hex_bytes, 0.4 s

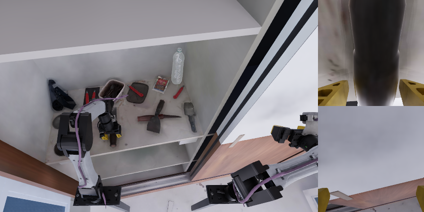R 512 596 306, -2 54 84, 100 4 -1, 94. L -248 882 396, 9 97 -23, 98 -5 18, 55. Camera 906, 1 82 57, 100 -1 0

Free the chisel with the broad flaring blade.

8008008008008008000007F18AE56383683F8356A3
